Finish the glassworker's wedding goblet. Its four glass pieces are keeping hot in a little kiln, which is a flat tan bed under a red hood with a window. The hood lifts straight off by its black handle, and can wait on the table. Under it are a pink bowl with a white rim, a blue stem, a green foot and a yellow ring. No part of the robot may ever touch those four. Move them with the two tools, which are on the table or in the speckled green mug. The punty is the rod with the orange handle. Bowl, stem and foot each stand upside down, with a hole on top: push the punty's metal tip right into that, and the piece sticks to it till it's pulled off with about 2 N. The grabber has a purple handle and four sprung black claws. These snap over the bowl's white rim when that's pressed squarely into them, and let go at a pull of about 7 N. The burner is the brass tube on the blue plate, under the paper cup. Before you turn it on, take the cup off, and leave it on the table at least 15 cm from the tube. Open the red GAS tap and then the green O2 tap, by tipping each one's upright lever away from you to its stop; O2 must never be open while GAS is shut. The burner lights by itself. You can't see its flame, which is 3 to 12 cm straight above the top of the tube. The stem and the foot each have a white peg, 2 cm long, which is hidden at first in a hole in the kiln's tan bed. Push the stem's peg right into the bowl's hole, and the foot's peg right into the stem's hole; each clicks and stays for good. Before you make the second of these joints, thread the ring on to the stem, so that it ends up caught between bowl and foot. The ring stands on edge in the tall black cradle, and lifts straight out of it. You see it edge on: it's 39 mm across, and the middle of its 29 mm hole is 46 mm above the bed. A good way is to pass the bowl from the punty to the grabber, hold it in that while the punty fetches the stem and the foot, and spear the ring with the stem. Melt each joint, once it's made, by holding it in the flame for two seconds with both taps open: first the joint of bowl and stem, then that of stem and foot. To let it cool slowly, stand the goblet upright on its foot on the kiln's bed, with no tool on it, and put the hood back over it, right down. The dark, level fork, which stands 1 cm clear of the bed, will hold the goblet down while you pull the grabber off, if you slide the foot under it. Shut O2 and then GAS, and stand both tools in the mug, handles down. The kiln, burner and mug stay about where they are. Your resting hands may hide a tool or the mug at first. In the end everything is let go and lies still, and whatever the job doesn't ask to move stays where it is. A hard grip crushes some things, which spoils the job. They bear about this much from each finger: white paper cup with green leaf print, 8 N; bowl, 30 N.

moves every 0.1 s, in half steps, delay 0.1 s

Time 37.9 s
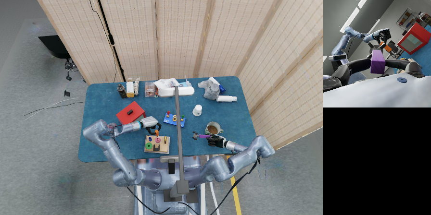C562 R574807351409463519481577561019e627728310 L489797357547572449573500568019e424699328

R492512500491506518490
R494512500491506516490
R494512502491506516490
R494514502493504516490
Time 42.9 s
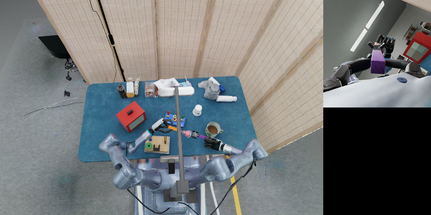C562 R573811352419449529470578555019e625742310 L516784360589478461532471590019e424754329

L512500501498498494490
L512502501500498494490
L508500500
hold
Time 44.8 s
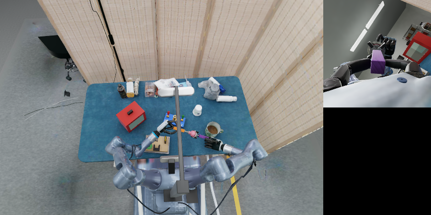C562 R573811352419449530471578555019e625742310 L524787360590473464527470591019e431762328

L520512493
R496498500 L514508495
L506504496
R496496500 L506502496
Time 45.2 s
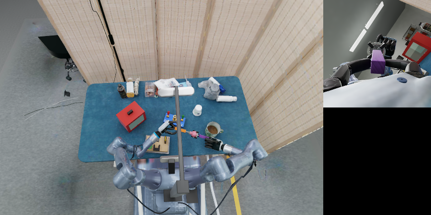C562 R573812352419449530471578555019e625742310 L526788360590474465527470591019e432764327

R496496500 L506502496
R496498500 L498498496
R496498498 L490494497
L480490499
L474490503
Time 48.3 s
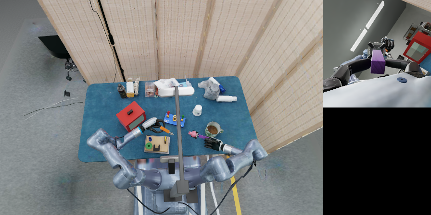C562 R573811352419449529470578555019e625742310 L499788360589517457546477586019e415731329

L442516501508508538490
L442516503510508539490
L444516499510508539490
L446516499510506539490
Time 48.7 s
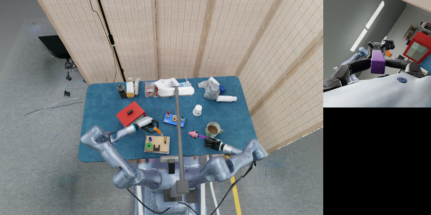C562 R573811352419449529470578555019e625742310 L488792360578543454556486582019e414716327

L468508500507502522490
L472506498507500522490
L468508496506500528490
L472504500505500522490
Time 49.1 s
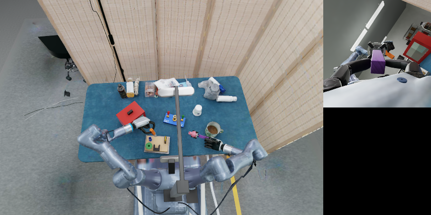C562 R573811352419449529470578555019e625742310 L480794359566561455560493580019e415706324

L482510501503500514490
L488518501503500510490
L492518502502498506490
L494514500500498504490
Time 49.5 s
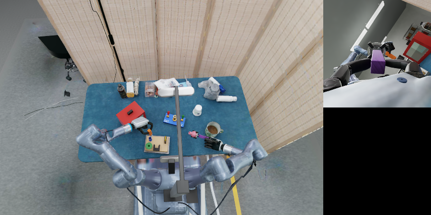C562 R573811352419449529470578555019e625742310 L476797359559569457561497579019e416702323

L494514500500498506490
L494514500502498506490
L494512500502498504490
L496508502
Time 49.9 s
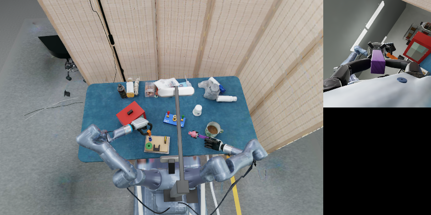C562 R573811352419449529470578555019e625742310 L475800359556572458561499579019e416702323

L498504502
hold
hold
hold
hold
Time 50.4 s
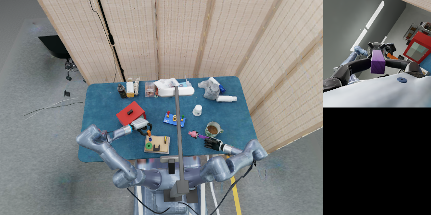C562 R573811352419449529470578555019e625742310 L475800358556572458560499580019e416703323

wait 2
L500512500498500502490
L498524502
L498526500
L500522500
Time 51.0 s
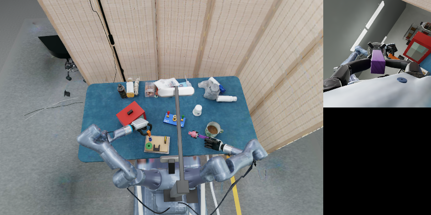C562 R573811352419449529470578555019e625742310 L474803359556572458560500580019e416705324

L502518500
L502518500
L502518500
L500520500
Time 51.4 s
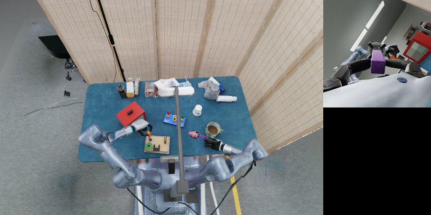C562 R573811352419449529470578555019e625742310 L475807359556572458560500580019e415709325

L498512500
L498506498
L496506498
L496506498
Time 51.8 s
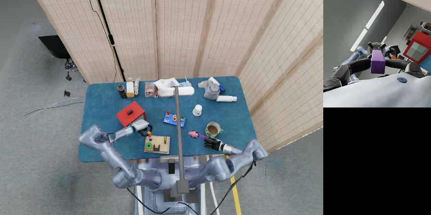C562 R573811352419449529470578555019e625742310 L475808359556571458560499580019e415710326

L496492498
L496480498
L500466498
L502462498
L502446498
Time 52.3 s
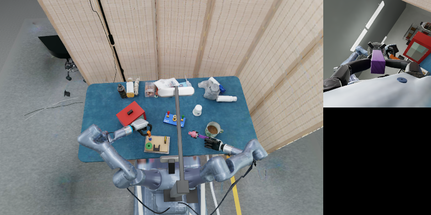C562 R573811352419449529470578555019e625742310 L474804359556571458560500580019e415706324

L502432498500502498490
L516440503499502484490
L530456504498502470490
L536470502496502462490
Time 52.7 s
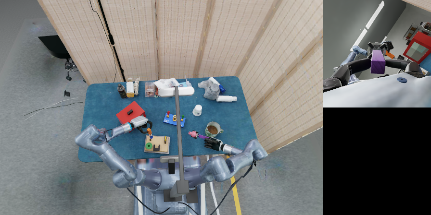C562 R573811352419449529470578555019e625742310 L477792360562566457559496580019e416700322

L538478500496502462490
L538480500496502462490
L538478500496502460490
L538480502496500460490
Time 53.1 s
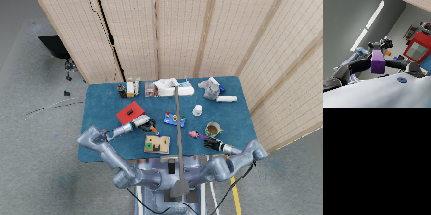C562 R573811352419449529470578555019e625742310 L484787360577545455557483581019e413712325

L540480500494500460490
L538478502494500460490
L538478502496500460490
L538478502496500460490
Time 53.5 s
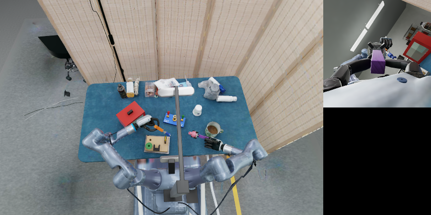C562 R573811352419449529470578555019e625742310 L492783361587519454550471582019e413728327

L538478502496502460490
L538478504496500460490
L536480502496500464490
L522486499497500478490
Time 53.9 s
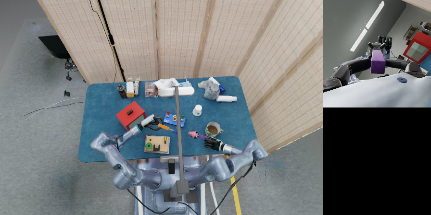C562 R573811352419449529470578555019e625742310 L499779362588493453540461583019e417743328

L518496499499500488490
L520500501499500490490
L522500497498500492490
L518498499500500492490
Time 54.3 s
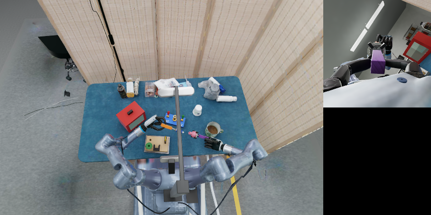C562 R573811352419449529470578555019e625742310 L504778362587484454536458583019e420751328

L516500499500500494490
L516500499500500494490
L516500499500502494490
L514498499
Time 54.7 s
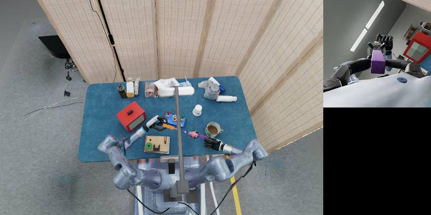C562 R573811352419449529470578555019e625742310 L507779362587480454534457584019e422754328

L508498498
hold
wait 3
L510504497500498498490
L518508493500496496490
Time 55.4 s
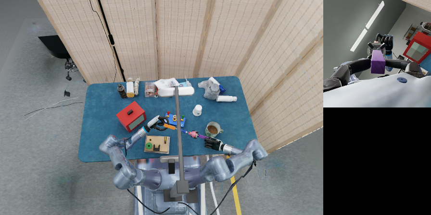C562 R573811352419449529470578555019e625742310 L508779362586479454534456583019e424756328

L520510493
L516508497
L514508499
L514508499
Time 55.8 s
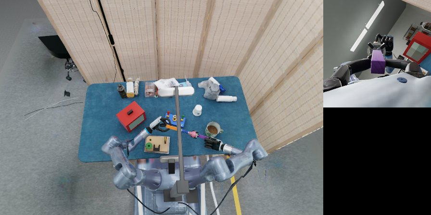C562 R573811352419449529470578555019e625742310 L512781361586477455532456584019e426759327

L516510499
L516508499
L516508499
L516508499
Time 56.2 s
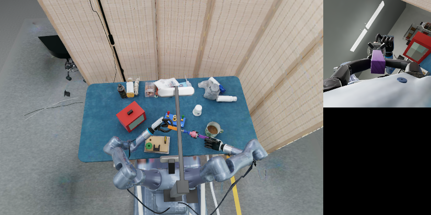C562 R573811352419449530470578555019e625742310 L515782361586477455532456584019e428761327

L510506499
R496498498 L506504496
R496496498 L506504496
R496496498 L506504496
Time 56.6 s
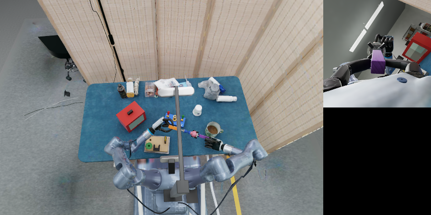C562 R573812352419449530471578555019e625742310 L516782361587477456531455584019e429761327

R496498498 L496500496
R494498498 L488496497
R496498500 L478490499
L472488502
L478490505
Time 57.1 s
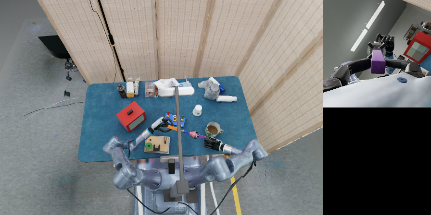C562 R572811351420448529470578555019e625742310 L514782360586478455533456584019e427760327

R506504502 L480488505
L480490503
L480490501
L484492501
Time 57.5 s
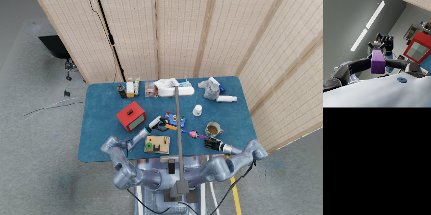C562 R572811352419448529470578555019e625742310 L510780361587478455532456584019e425758327

L484492499
L484492501
L484494501
L488496499
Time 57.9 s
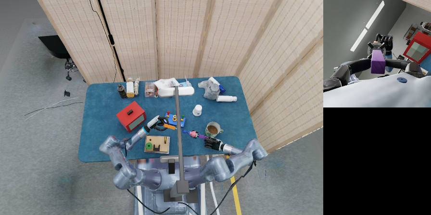C562 R573811352419449529470578555019e625742310 L507778362586478455532456584019e423756327

L494498498
L496498498
hold
hold
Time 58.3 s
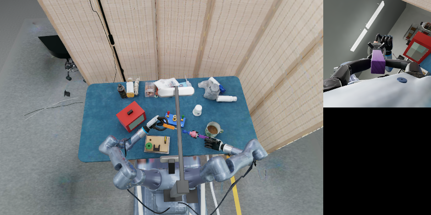C562 R573811352419449529470578555019e625742310 L507778362586478455532456584019e423755327

hold
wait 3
R489504509494508496490 L482512491503500516490
R479508517486516493490 L465524482504500532490
R462500534486518497490 L459528486504500534490
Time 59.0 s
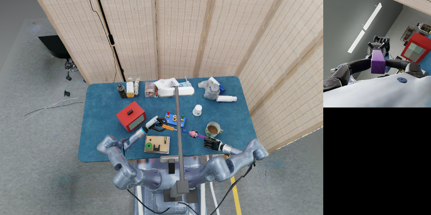C562 R571812352420451535474580553019e626740310 L504779360588485455535457583019e420752327

R449496545488518497490 L465524486504500530490
R447494545490516499490 L471522486503500526490
R455504548490514503490 L471520486503500526490
R457514556490514505490 L471522486502500530490
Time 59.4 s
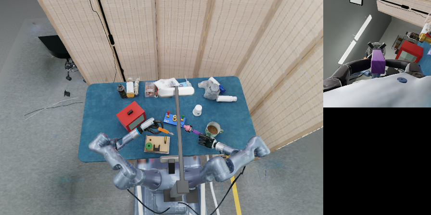C562 R562812361425456549482585549019e625735313 L497784357589505455544463582019e414741326

R455516552492512506490 L473520489503500526490
R455520550490510507490 L473520489503500526490
R457528550487512509490 L471522486502500528490
R457528548491512510490 L473518487503502526490
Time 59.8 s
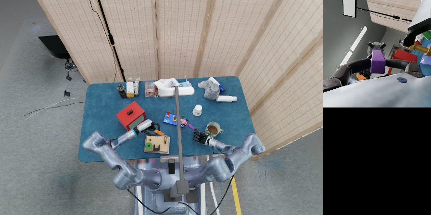C562 R555817371432457559483588544019e622739317 L491788354586523455550470581019e411730325

R455526548491512512490 L473520487503502526490
R455526552489512511490 L471522486504500528490
R455522548489512509490 L471520486503500526490
R471512526494506506490 L467522484502500530490
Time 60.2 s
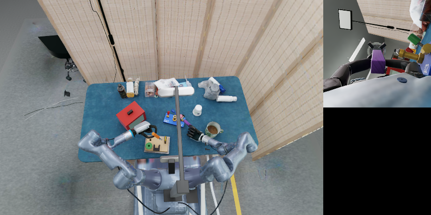C562 R547822381441458569480590539019e617747321 L485792351580540456555478580019e409720323

R486502507 L461528482506500538490
R496498502 L459528482504500538490
R496498500 L463524486502498532490
R494498500 L472518490503498524490
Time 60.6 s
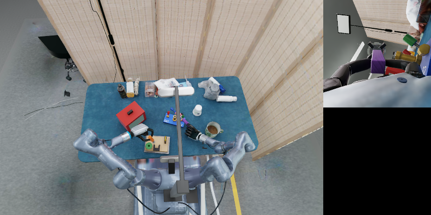C562 R545823383444458571479591537019e615748323 L477798347566563458560491580019e409710320

R494498500 L482520495501500516490
R496498500 L488522497499500510490
L492520498500500508490
L494518498
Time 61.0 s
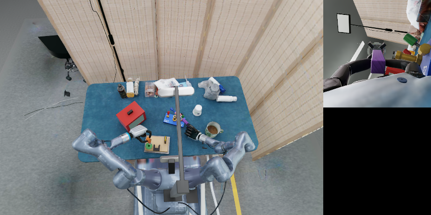C562 R545823383443458571479590537019e615748323 L474801346560568458560495580019e410707319

L496516498500500504490
L494516498502498506490
L494516498
L496514498498500504490
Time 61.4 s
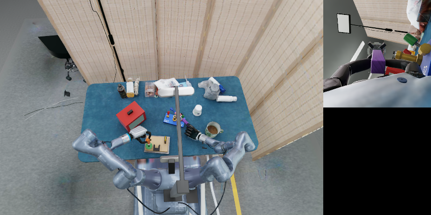C562 R545823383443458571479590537019e615748323 L473804345558570459560497580019e409708319

L496510500
L498504502
L498504502
L498504502
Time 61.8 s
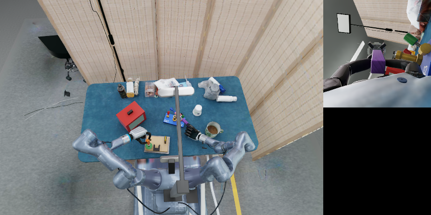C562 R545823383443458571479590537019e615748323 L473806345557571458561498580019e409709319

L498502502
L498502502
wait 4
L500512502
L498524502
L500526500
L502520500
L502516500
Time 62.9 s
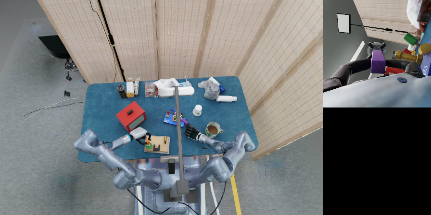C562 R545823383443458571479590537019e615748323 L472810345556571458561499579019e409712321

L500518500
L502518500
L502518500
L500510500
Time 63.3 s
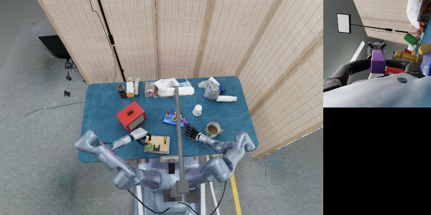C562 R545823383443458571479590537019e615748323 L473814345556571458561498579019e409716321

L498506500
L496506498
L498504498
L496492498
L496480498
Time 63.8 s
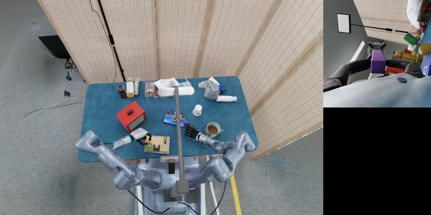C562 R545823383443458571479590537019e615748323 L473814345557571458561498580019e408717321

L500466500
L502462498
L502446498
L502430500498500498490
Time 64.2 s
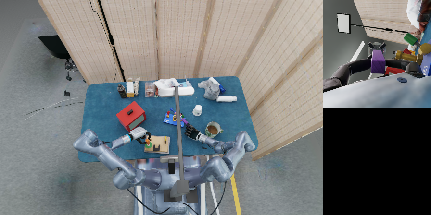C562 R545823383443458571479590537019e615748323 L472808345557571458560499580019e409711320

L507430512499500482490
L511442519498502470490
L513454521498502464490
L517460521498502462490
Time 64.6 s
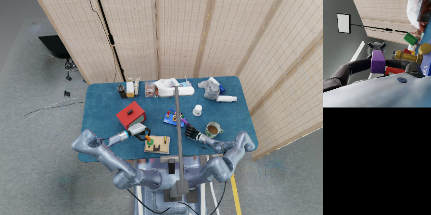C562 R545823383443458571479590537019e615748323 L474793349569558457559490580019e410707319

L519462521496502460490
L519462521496502460490
L517462519496502460490
L517462519496500460490
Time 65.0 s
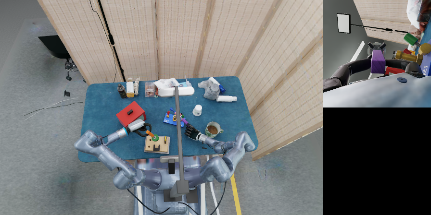C562 R545823383443458571479590537019e615748323 L477787354581537455555478581019e408717321

L517462521496500460490
L517460523496500460490
L517460523496500460490
L517460523496500460490
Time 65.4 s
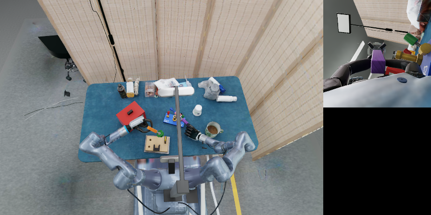C562 R545823383443458571479590537019e615748323 L481779358588511454547467582019e409730323

L515462523496500460490
L515462523496500460490
L517476515498498472490
L518492505499498484490
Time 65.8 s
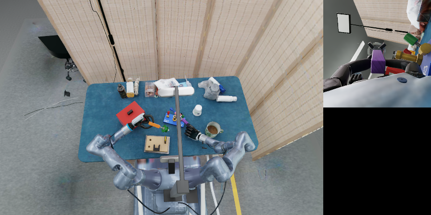C562 R545823383443458571479590537019e615748323 L484772363588486454537458583019e412742324

L516498501499500490490
L514496503500500492490
L514496503500500492490
L514496503500500492490
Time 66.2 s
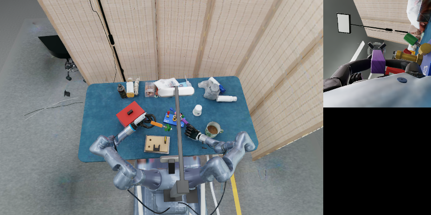C562 R545823383443458571479590537019e615748323 L487771364587480454534456583019e414747324

L512496501498500492490
L506494500
L502496500
L500496500
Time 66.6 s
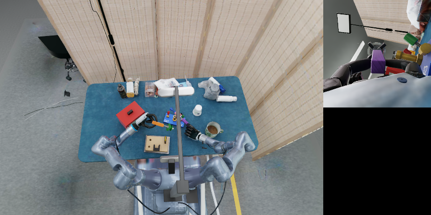C562 R545823383443458571479590537019e615748323 L489771364586477455532456584019e415749325

hold
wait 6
R505490486511496491490
R510480472519492481490
R522490469519494477490
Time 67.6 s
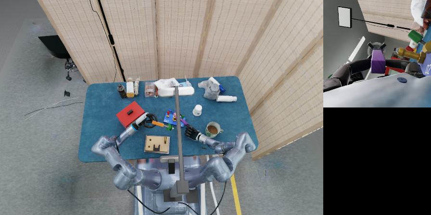C562 R544822381438457565482589542019e616748321 L489771364586476454532455584019e415749325

R524498471519494475490
R522502469519494477490
R520502467521492477490
R520504465521492475490
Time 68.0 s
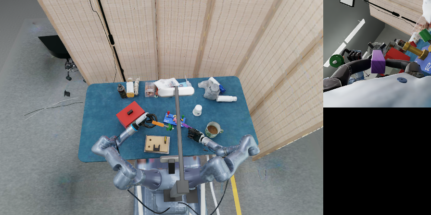C562 R547820374425459553495583556019e620747317 L489771364586476454532455584019e415749325

R520504465519492477490
R520502465519492477490
R518502465521492475490
R518502465521492475490
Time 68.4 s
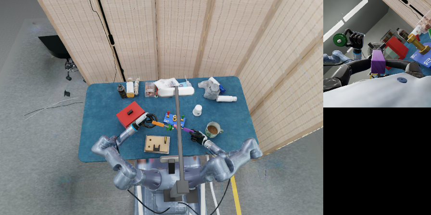C562 R549821366415466540504572569019e623747312 L489771364586476454532455584019e415749325

R520502465521492475490
R520502465521492477490
R518502465521492477490
R516502463521490475490
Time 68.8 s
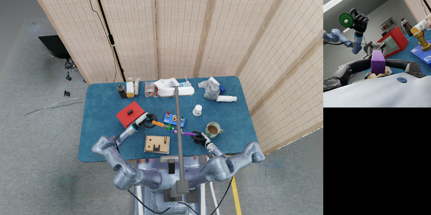C562 R552821359407477528510558581019e625748307 L489771364586476454532455584019e415749325

R512500467519492479490
R511500479513496487490
R501508486506498492490
R493514490504498494490
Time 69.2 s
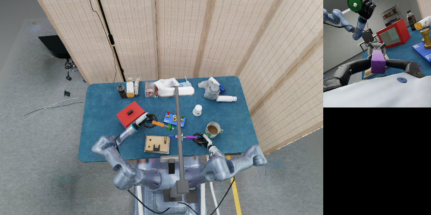C562 R554821354403487521513546588019e626748303 L489771364586476454532455584019e415749325

R492514492502498496490
R496514494502500496490
R494514494502500496490
R494514494502500498490
